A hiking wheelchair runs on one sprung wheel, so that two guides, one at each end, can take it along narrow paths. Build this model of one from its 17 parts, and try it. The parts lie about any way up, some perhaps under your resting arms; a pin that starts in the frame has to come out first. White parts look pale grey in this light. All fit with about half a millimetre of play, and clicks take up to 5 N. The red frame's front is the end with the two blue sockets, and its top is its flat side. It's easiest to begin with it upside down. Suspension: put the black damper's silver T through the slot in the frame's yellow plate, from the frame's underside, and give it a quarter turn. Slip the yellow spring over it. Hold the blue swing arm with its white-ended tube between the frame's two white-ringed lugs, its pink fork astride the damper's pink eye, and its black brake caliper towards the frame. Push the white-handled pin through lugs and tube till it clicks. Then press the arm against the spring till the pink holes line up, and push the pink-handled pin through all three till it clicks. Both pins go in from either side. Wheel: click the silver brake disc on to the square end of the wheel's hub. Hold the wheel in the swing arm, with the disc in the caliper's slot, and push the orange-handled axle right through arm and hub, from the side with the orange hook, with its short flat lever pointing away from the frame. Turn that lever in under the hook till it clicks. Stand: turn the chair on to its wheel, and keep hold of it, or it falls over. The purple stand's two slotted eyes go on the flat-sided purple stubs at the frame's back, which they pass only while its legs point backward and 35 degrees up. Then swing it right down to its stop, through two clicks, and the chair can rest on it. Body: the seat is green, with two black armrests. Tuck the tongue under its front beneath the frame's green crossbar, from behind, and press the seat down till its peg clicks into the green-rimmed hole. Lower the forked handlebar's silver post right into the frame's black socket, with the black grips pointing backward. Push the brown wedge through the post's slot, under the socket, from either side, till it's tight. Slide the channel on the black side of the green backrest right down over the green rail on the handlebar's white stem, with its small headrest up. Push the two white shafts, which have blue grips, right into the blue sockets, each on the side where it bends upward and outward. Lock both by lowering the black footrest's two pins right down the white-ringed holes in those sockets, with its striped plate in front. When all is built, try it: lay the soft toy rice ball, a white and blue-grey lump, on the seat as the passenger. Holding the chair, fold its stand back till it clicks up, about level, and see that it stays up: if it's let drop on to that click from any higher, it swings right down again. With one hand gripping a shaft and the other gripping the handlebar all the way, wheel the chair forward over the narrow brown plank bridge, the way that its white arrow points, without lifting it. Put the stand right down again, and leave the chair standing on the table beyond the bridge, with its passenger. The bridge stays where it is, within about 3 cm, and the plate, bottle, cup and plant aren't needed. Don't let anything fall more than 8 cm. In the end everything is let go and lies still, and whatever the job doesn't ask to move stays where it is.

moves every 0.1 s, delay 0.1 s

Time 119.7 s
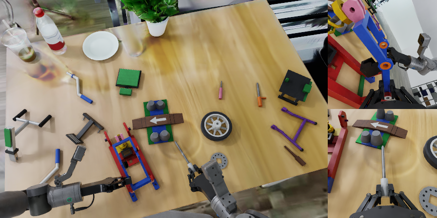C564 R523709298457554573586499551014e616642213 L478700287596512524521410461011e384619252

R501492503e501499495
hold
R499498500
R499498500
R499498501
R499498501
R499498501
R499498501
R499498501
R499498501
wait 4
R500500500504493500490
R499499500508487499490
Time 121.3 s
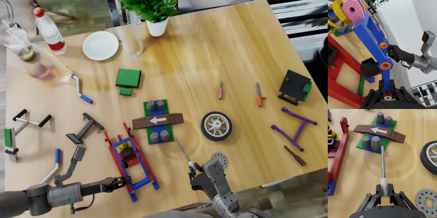C564 R522705298455552573585499553014e617640212 L478700287596512524521410461011e384620252

R504504501512481495490
R501503501514475495490
R502503503515474495490
R501502505516474495490
R500502505516474495490
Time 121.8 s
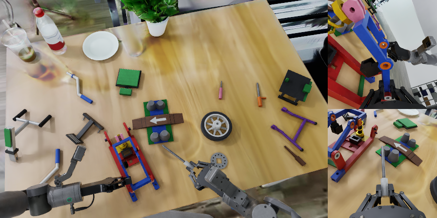C564 R520703298429538559555478580014e621636217 L478700287596512524521410461011e384620252

R500501506516474495490
R498500507516474495490
R498500508516475496490e488510521
R497499507516475496490e485512523
R498499508516475496490
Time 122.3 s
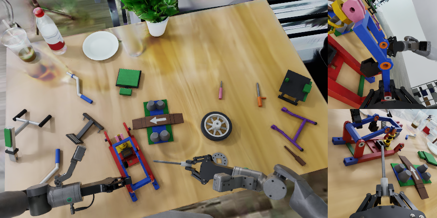C564 R517703298409532527508450586014e618638228 L478700287596512524521410461011e384620252

R499498508515477497490
R499499508513479497490
R499501505510483497490
R500501505509486498490
R501502502506490498490
